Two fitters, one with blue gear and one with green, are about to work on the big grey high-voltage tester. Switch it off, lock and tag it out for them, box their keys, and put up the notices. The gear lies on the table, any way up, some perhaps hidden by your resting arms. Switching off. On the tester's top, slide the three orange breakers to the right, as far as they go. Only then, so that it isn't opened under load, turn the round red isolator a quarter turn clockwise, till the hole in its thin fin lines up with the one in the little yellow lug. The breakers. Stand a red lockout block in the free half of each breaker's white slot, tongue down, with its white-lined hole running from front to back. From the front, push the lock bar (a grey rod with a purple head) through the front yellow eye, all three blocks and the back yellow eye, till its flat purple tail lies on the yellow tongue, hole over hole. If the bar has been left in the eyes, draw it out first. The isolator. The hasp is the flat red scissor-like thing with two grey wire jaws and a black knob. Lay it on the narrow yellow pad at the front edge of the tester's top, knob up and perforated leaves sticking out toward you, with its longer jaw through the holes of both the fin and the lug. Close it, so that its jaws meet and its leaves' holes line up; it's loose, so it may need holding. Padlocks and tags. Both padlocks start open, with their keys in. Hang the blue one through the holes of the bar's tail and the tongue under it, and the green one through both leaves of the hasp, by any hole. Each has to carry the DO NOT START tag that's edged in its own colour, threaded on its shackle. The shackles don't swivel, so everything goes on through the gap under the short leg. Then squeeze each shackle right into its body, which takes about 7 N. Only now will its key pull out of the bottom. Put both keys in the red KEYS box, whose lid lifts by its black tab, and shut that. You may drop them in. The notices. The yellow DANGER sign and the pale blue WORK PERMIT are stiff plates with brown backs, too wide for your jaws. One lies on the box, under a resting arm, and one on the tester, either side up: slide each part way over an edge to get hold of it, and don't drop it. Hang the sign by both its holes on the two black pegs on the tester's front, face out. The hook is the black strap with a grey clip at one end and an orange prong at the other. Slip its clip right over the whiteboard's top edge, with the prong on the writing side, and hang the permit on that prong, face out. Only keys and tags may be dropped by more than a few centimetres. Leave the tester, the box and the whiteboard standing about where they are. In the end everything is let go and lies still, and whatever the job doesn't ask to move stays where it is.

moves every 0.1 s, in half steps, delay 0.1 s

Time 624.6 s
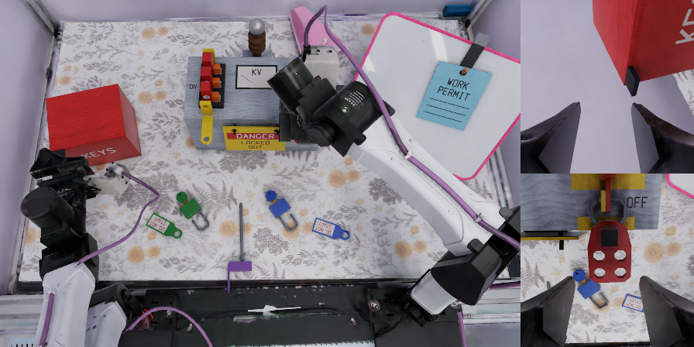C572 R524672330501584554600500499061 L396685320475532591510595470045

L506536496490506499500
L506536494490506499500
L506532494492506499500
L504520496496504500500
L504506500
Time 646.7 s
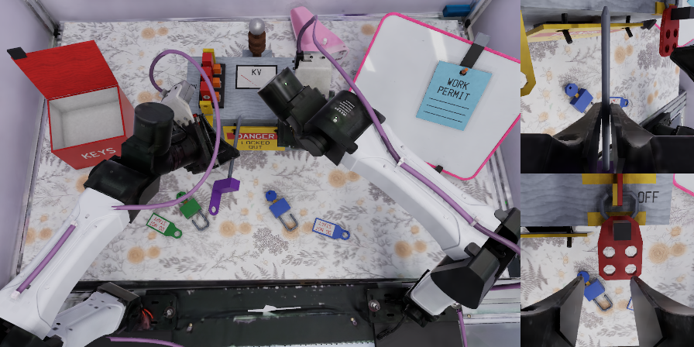C572 R520673327501581559600500499044 L486675323564554556569428491007

R455454487545516517500 L498444534527514486494
R449452479551520521500 L509450523523516487494
R443444476554520528500 L513452515519514489494
R447442477554522534500 L513456513517512489494
R452442475554524538500 L515458509517512491494
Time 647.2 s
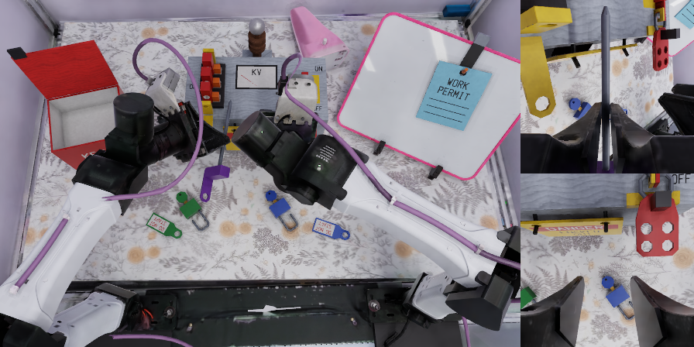C572 R510668320497565576600509496044 L484673326566549557566426486007

R454442469551524541500 L513462509515510491494
R454444465551522543500 L513464509514510493494
R456442463547522547500 L511466509512508493494
R458440463545522551500 L508476506508506495494
R453450459541520553500 L504488502504502496494
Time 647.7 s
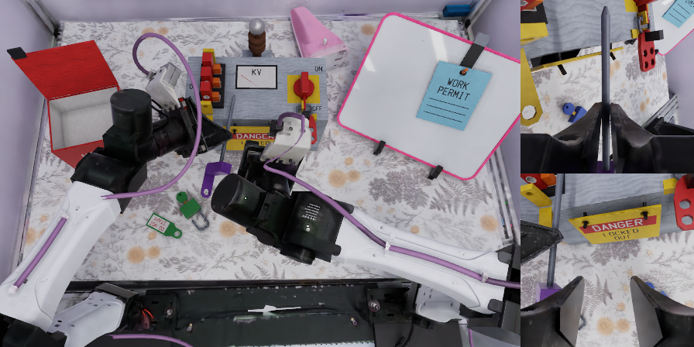C572 R500664312492546588596528495044 L486669327570544557563425480007

R449464453537518552500
R462474464529514542500
R465492476526516536500 L500506498
R469508488522518529500 L498506498
R469522490519516523500 L498506498
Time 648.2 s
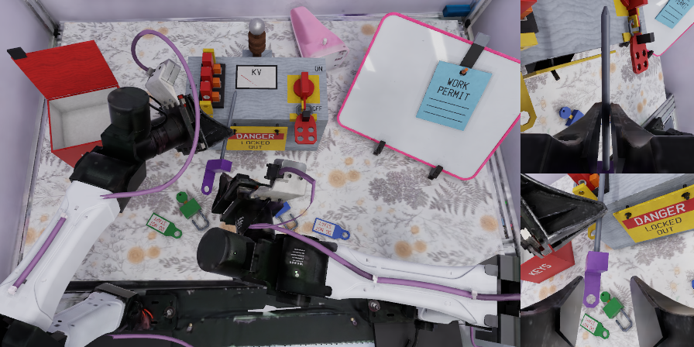C572 R491661303487527595585552496044 L486667327571541557562425477007

R469530486515514517500 L498506498
R477526488513512515500 L498506498
R484516495513512515500 L498506498
R490514499513512515500 L498506498
R492516501511512513500 L498506498
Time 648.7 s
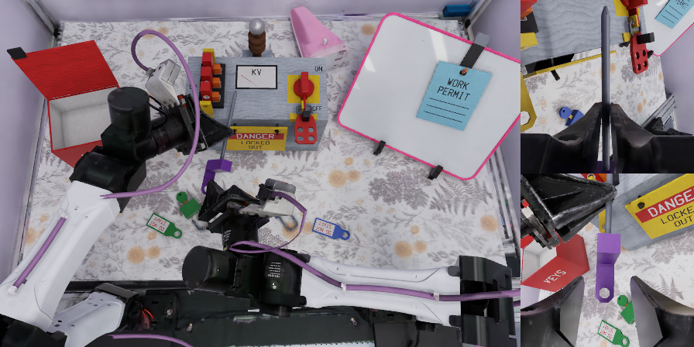C572 R486665301489521597580560496044 L486667327571541557562425477007

R492518503511512511500 L498506498
R492518501509512509500 L498506498
R494518502510512507500 L498506498
R496516500510512507500 L500506498
R498510500508508505500 L500506498
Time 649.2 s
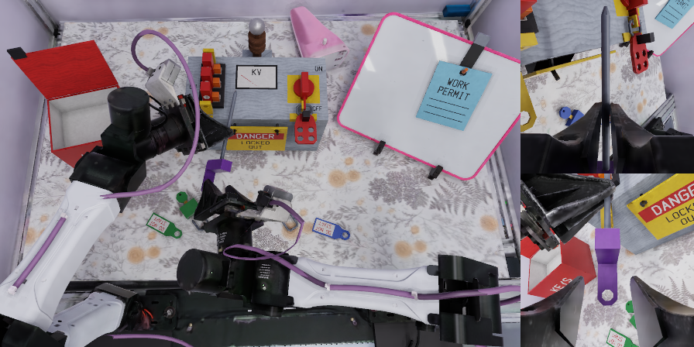C572 R484669302493517598576565494044 L486667327571541557562425477007

R500504500508506505500 L498506498
R502500498506506502500 L498506500
R504502498506504498500 L498506500
R504504496504504496500 L500504498
R504506496504504496500 L500504498
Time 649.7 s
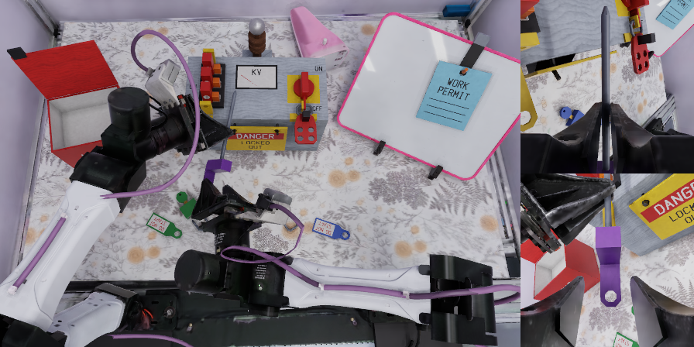C572 R483668302494515599573568494044 L486668327570542557562425478007

R504508496504504494500
R504508498
R504506500
R504502500
hold
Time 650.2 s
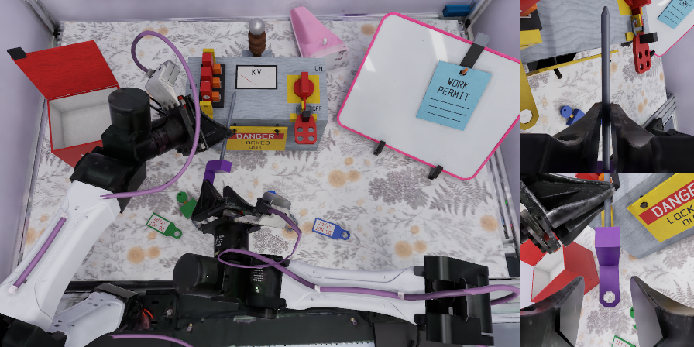C572 R483669302496513599574567494044 L486668327570542557563425479007

hold
hold
R501504512498498498500
R500504524
R498504534498498498500
R492496538496496500500
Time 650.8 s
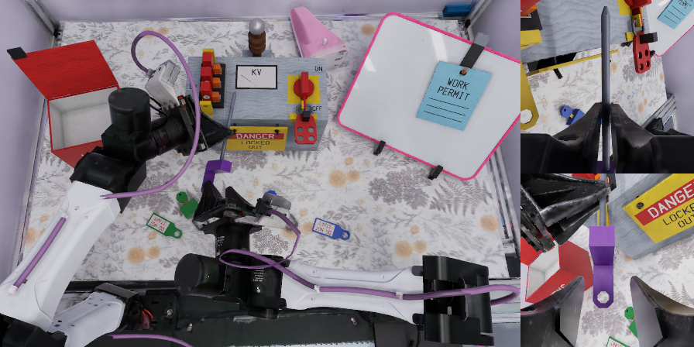C572 R484670302497512599576565494044 L486668327570542557563425479007

R488492531496494504500
R484496525496492504500
R485498521496492504500
R485498515496492504500
R485496519496494506500
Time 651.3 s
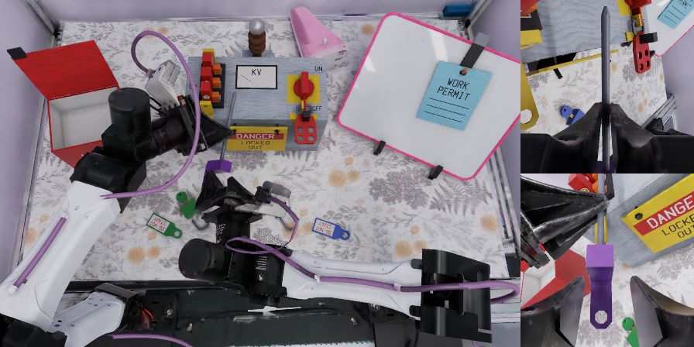C572 R485670307498513599577563494044 L486668327570542557563425479007

R485500519498494504500
R485500517498494504500
R485500519498494504500
R485502521496492504500
R487502519496492504500
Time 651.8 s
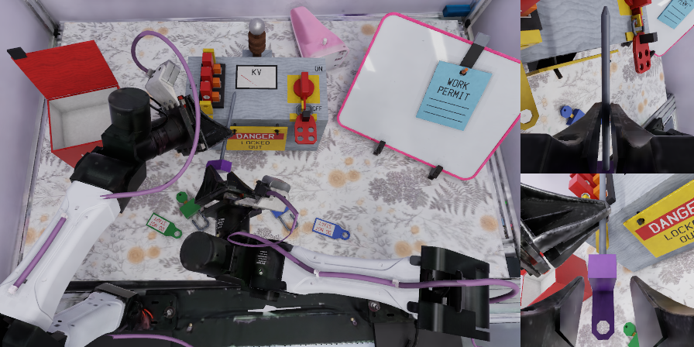C572 R484670309498512599577564493044 L486668327570542557563425479007

R487502515496492504500
R485502509498492504500
R486500505498492504500
R486500505498494506500
R486500505498494506500
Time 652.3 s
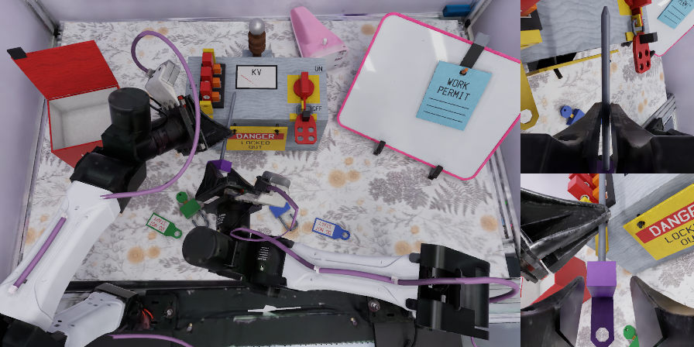C572 R484670310498513599577564494044 L486668327570542557563425479007

R488500505498494504500
R492498505
R494498502
hold
hold
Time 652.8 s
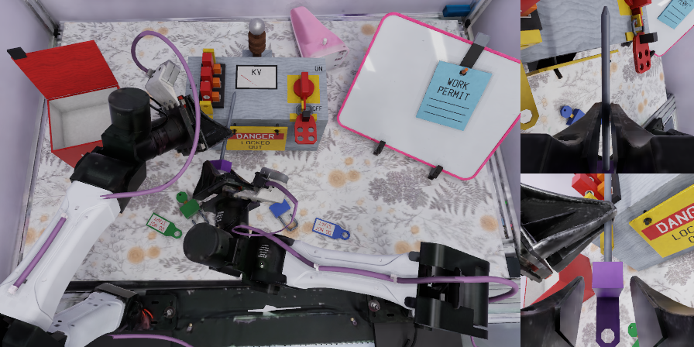C572 R483670311494514599576565495044 L486668327570542557563425479007

hold
hold
R500500500500502500467
R500500500500502500467
R502500500500502500475
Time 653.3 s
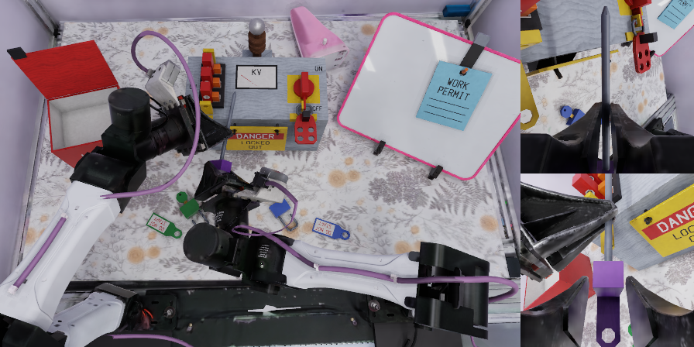C572 R483670311495514599576565495022 L486668327570542557563425479007

R500498500500500502489
R500498500500500502489
R500498500500500502489
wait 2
L500500500500500500515
L500500500500500500515
L500500500500500500514
hold
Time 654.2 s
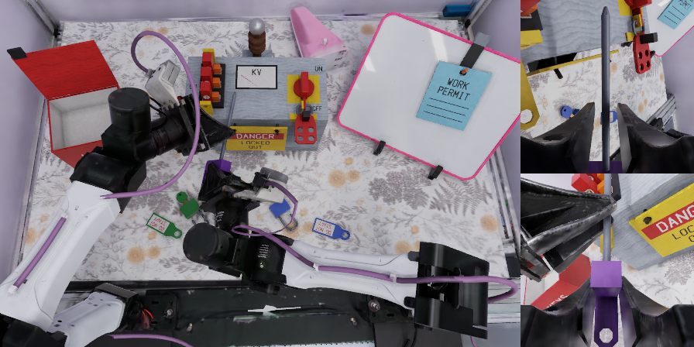C572 R483670311495514599576565495022 L486668327570542557563425479021

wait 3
L491494491
L481488485
L472482474
L464476466
R489484491499498492490 L466480462
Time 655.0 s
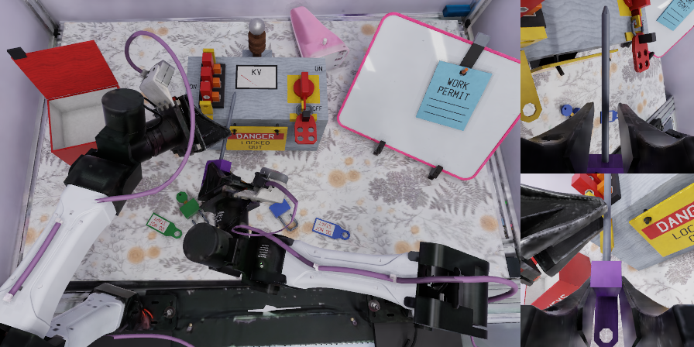C572 R483670311495514599576565495022 L483666326569542559563425480021

R475470482497496486490 L470488462498506502500
R458458467494492474490 L468498474498504504500
R449462453492490463490 L463504486496500504500
R457492445489488453490 L442500496498490504500
R473516448489488447490 L424498501498482504500
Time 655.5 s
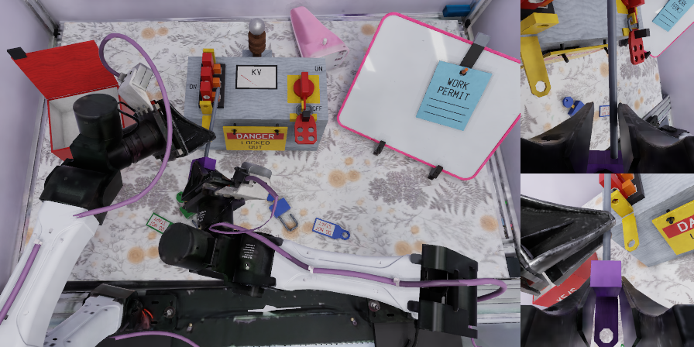C572 R474662307491518598582557497022 L476662323568541561562424481021

R494526462491492453490 L428498501498482504500
R506532470491494455490 L422496501498480504500
R510532477493496457490 L420496497498480504500
R506532476493496459490 L412494494498476504500
R503528480494496468490 L438490492500486504500
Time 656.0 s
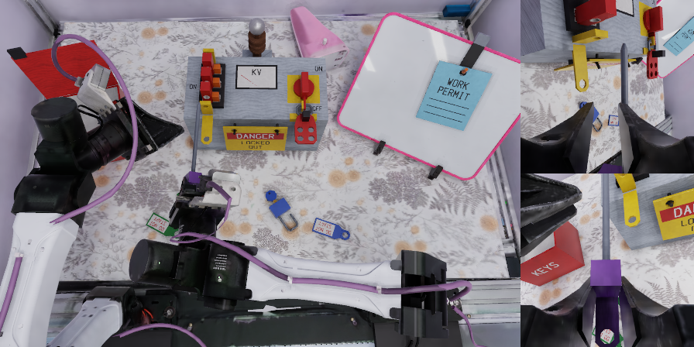C572 R472665302492525596593537498022 L459661325555542572565424495021

R507528480494496470490 L441488484500486502500
R509526483494496470490 L437488482500484502500
R509524483494496468490 L419482481500478502500
R505518484496496474490 L437484484502484502500
R511522485496498470490 L449484479502488502500
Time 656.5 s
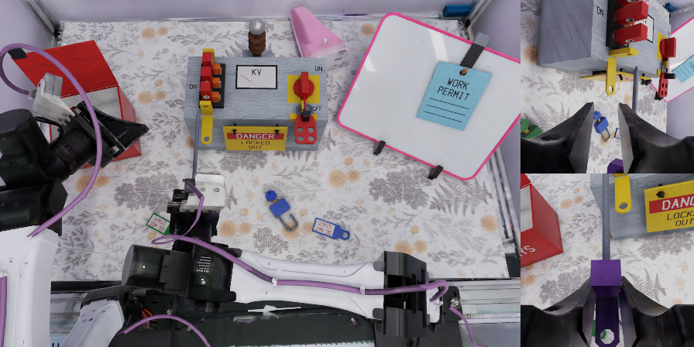C572 R472669300494531595598521499022 L443659324541543580565424507021

R515522487496498470490 L459484479502490502500
R515520491496498470490 L457482477502490502500
R517518491496498474490 L463482482504492502500
R516514501498500476490 L475484484502496502500
R513510511497500480490 L485484487502498502500
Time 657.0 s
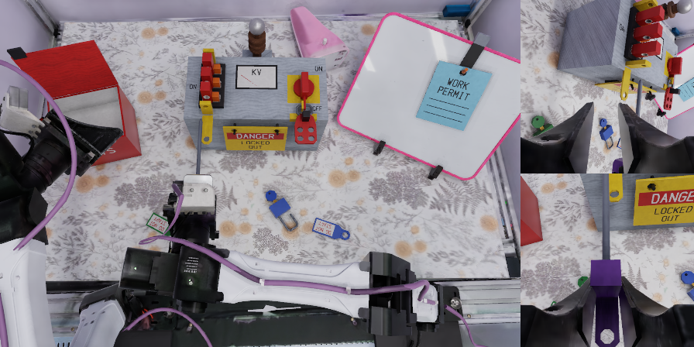C572 R473672299498535594600508499022 L435658321533543584564424514021

R511508519499500482490 L487484487
R511508517499500486490 L493482490
R509504519501500488490 L496482494506504504500
R507504520503500490490 L502480496506504504500
R505502522503500492490 L504480496506506504500
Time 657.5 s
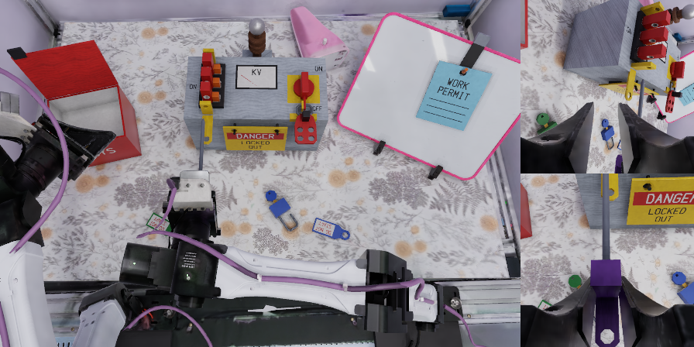C572 R474673300499536593600502500022 L433659320531544584563424516021

R502502524 L504480496506504504500
R503504522 L504482498506504504500
R503504516 L502482498506504502500
R501502510 L502486498504504502500
R502500506 L502494498
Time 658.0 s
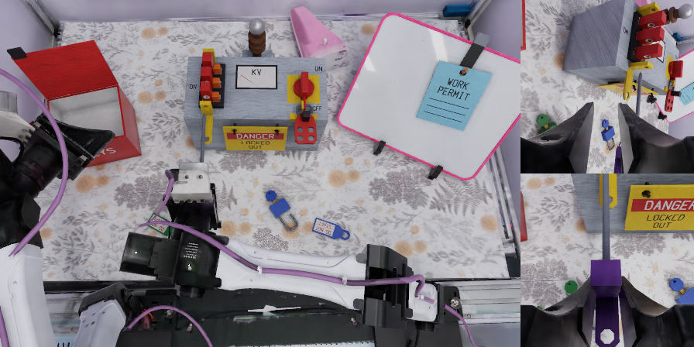C572 R474673303500536593600501500022 L433656319532543585565425513021

R502500506
R504498506
R504500504
R504498504
R504496504
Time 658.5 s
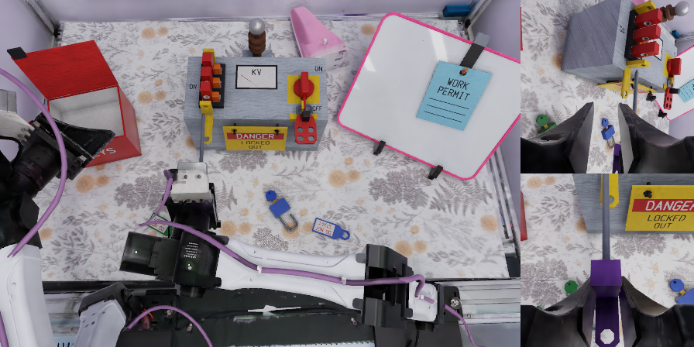C572 R474674303500536593600500500022 L433656319532542585565425513021

R502494504
R502494504
R502494502
R502494502
R502496500
R502496500
R502496500
R502496500
R502496500
R502494504504502502490
R502494506506502502490
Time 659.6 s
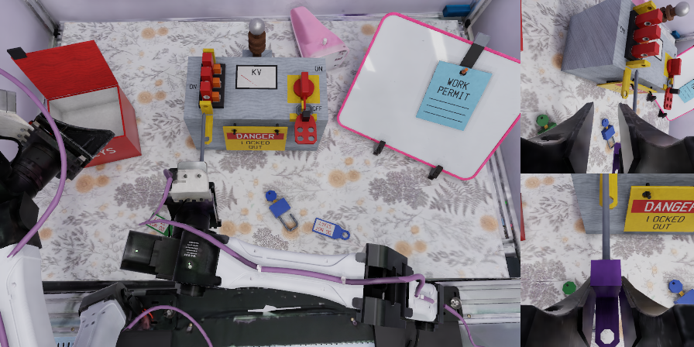C572 R474674304500536593600499500022 L433656319532542585565425513021

R501494508508502503490
R501494510508504503490
R501490508506502504490
R500486506504502504490
R499488508
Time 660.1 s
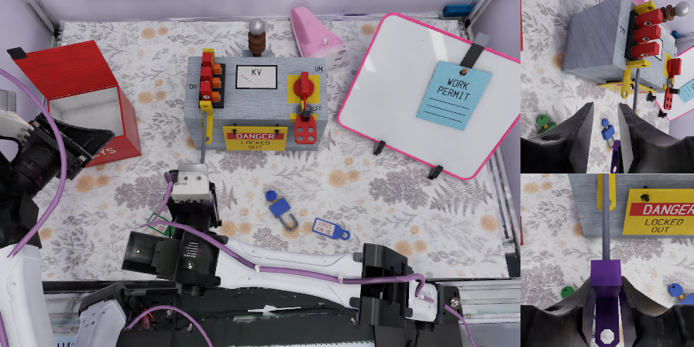C572 R474675305501533594600499499022 L433656319532542585565425513021

R501486508
R501486508
R499488508
R499488508
R499488508
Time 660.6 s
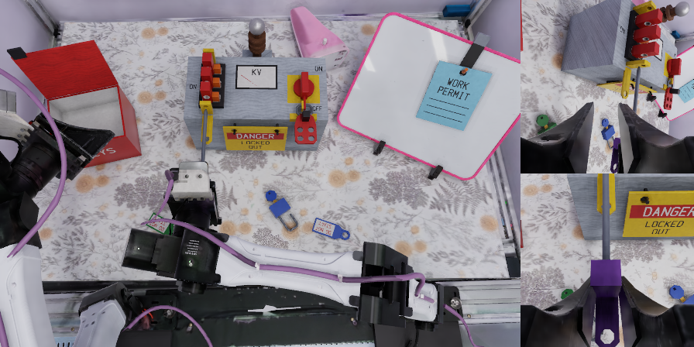C572 R474675306502533595600500498022 L433656319532542585565425513021

R499488508
R501488510
R501488510
R499488512
R499488514
